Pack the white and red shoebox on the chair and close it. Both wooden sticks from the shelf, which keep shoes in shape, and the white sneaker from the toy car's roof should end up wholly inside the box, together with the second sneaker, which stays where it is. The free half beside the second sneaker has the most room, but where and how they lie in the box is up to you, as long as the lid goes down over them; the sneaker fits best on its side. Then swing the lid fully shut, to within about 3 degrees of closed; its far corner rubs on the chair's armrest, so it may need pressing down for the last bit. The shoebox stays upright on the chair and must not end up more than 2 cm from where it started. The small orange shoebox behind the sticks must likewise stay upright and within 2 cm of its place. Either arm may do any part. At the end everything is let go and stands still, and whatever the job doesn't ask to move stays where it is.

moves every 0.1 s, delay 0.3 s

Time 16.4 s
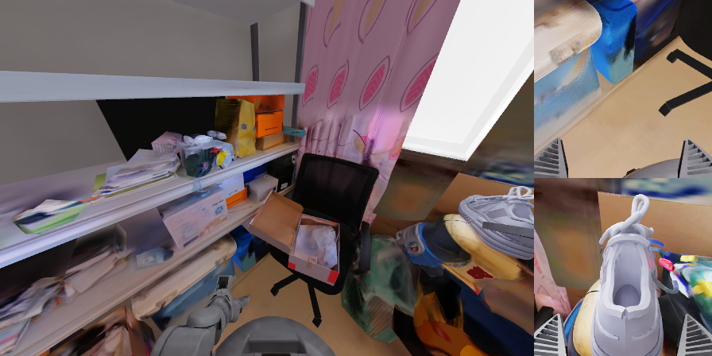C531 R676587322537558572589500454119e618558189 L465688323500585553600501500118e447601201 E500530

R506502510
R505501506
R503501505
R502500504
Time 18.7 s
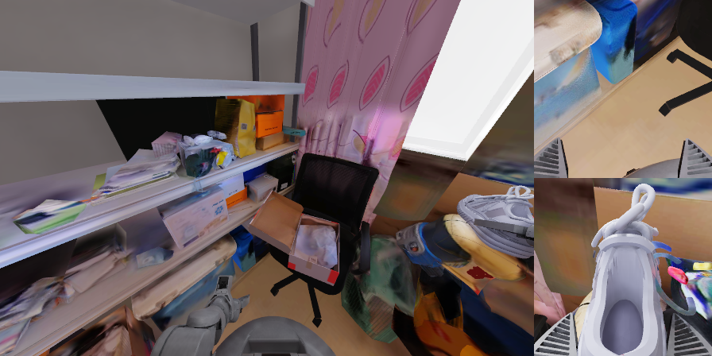C531 R680592331537557573589499455096e621559195 L465688323500585553600501500118e447601201 E500530

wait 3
R500492498
R499483497
R495476498
R490475499
R473483510500500504490
R458494520500500507490
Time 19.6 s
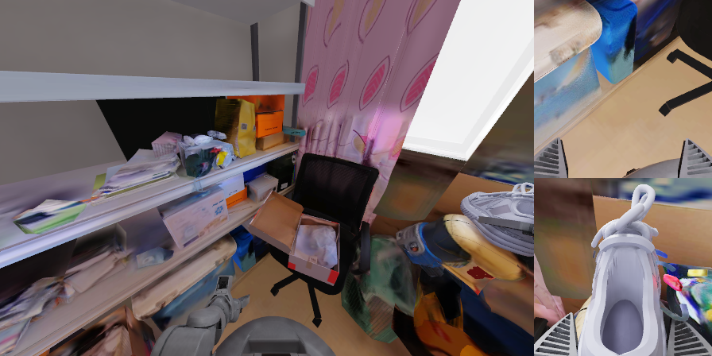C531 R680587330538557573589500454096e622558196 L465688323500585553600501500118e447601201 E500530

R452499525501499507490
R454500526502500507490
R452503528503501511490e508502517
R449504530503501515490e508501518
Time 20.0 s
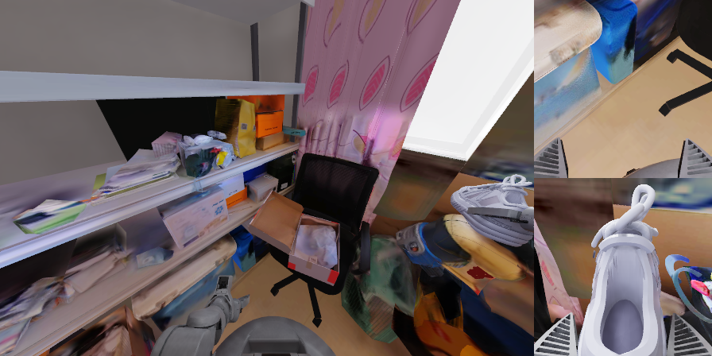C531 R669583334535560572588506453096e625556199 L465688323500585553600501500118e447601201 E500530

R451503529504501515490
R455504527504502514490
R456506526503502514490
R455506526504501514490e506494512
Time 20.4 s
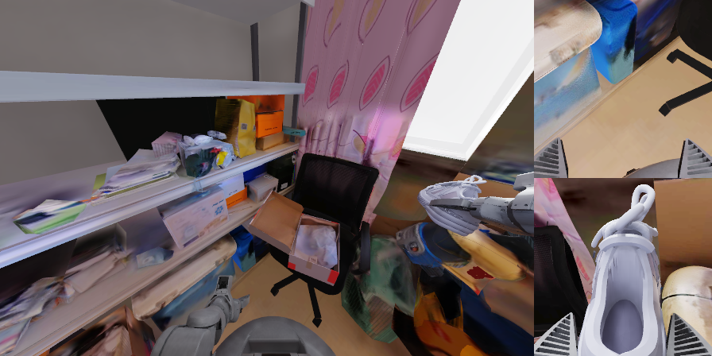C531 R649586344525563573584523452096e628556205 L465688323500585553600501500118e447601201 E500530

R453510525504501514490e505494509
R450519522503501514490
R453520520503500511490
R457516520504499509490
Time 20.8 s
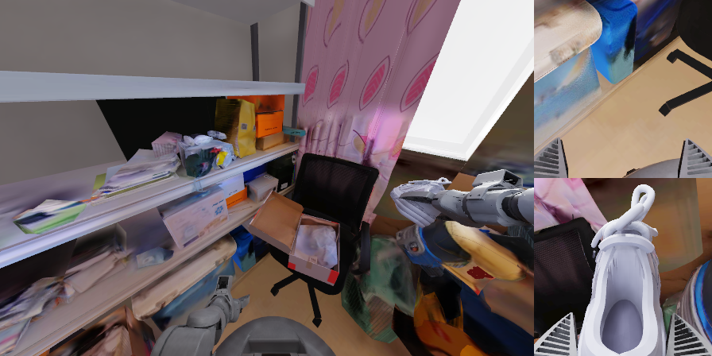C531 R633589353515564575577540451096e629556209 L465688323500585553600501500118e447601201 E500530

R457518520505499508490
R455522520505500508490
R456522518505500508490
R459519519505499508490
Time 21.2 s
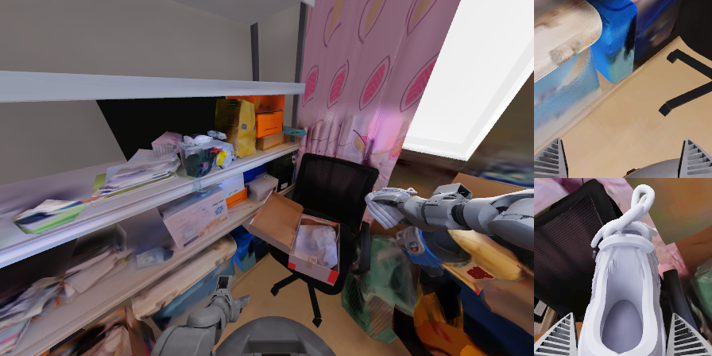C531 R612601361503564577567556451096e630557214 L465688323500585553600501500118e447601201 E500530

R460518518505499507490
R462519519505499507490
R459520520506499508490
R457522521506500508490e506496545
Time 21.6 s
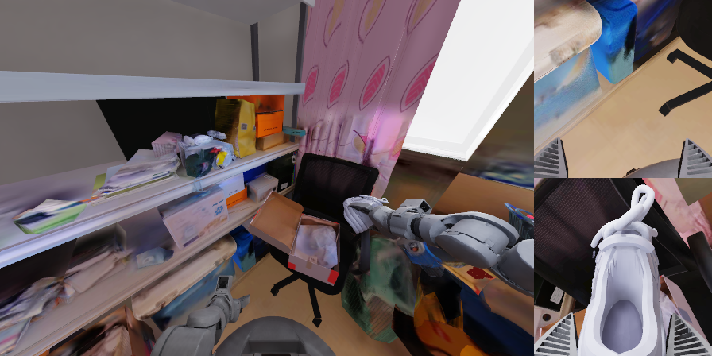C530 R596612366496561579560565453096e631558219 L465688323500585553600501500118e447601201 E500530

R463516521505500506490e504501545
R470499528507500505490
R477486530509500504490
R481482529508500504490e486542500
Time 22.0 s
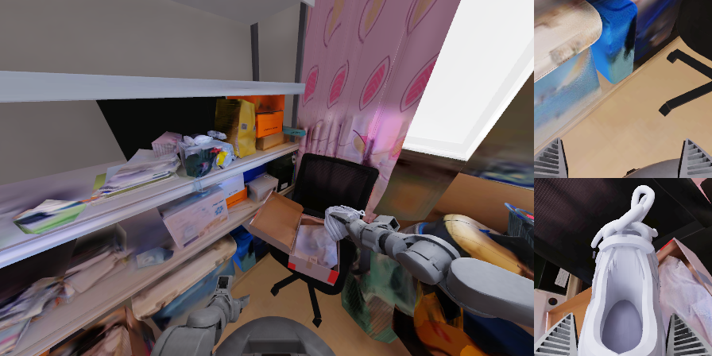C530 R577631368489559580551573454095e633558232 L465688323500585553600501500118e447601201 E500530

R485476528508500503490e484541493
R491494511503500503490
R495499504
R498495504e496507496
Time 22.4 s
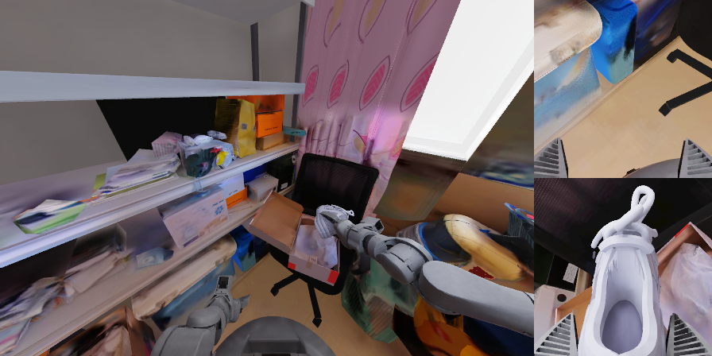C531 R569632375486554583547577458095e631567237 L465688323500585553600501500118e447601201 E500530

R499495503e497505496
R500498501
hold
R499497501
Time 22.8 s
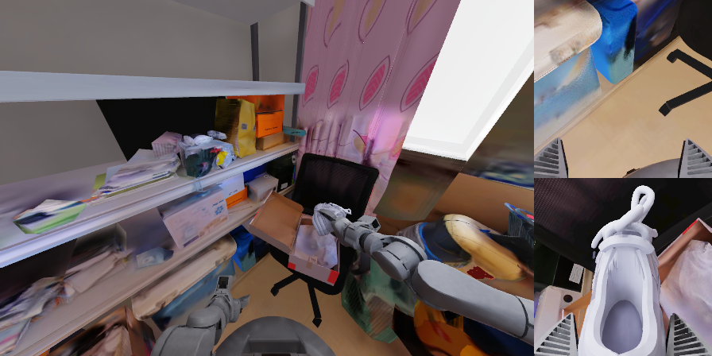C531 R568631377485552584546579459095e628573236 L465688323500585553600501500118e447601201 E500530

R499496501
R500497502
R500497502
R499496502
R499496502
R499496501
R499496501
R500497502
R499497502
R499496502
R499496502
R499497502
R499497502
R499496502
R499496502
R499496502
R499496502
R499496502
R500496502
R500497501
R500498501
hold
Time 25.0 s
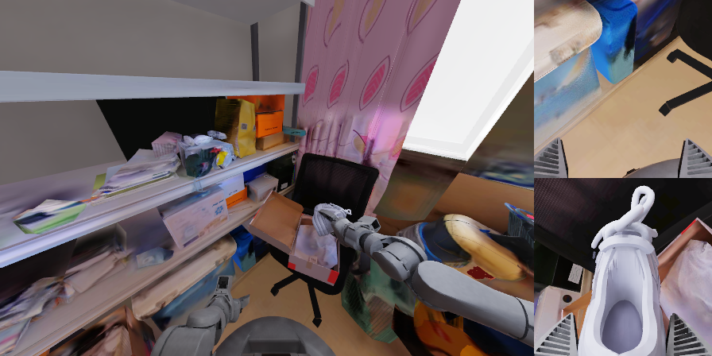C531 R568632376485553584546579458095e628573236 L465688323500585553600501500118e447601201 E500530

hold
R495508506501500503490
R491518512500501507490
R488527521499502511490
R486531528500503514490e468542506
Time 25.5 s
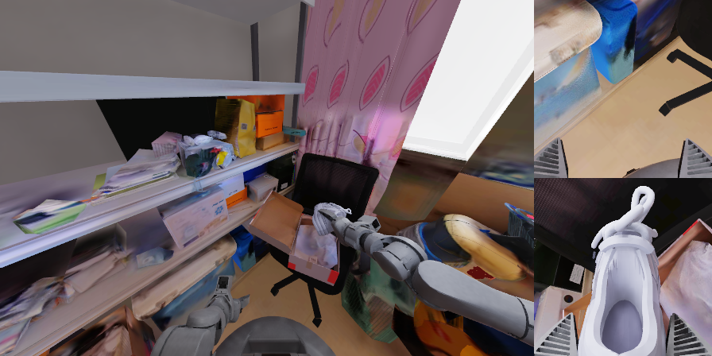C531 R567632377485552584545579459095e627575236 L465688323500585553600501500118e447601201 E500530

R486533526499503514490e467539507
R486533522499502514490
R489531516500501508490
R493530512
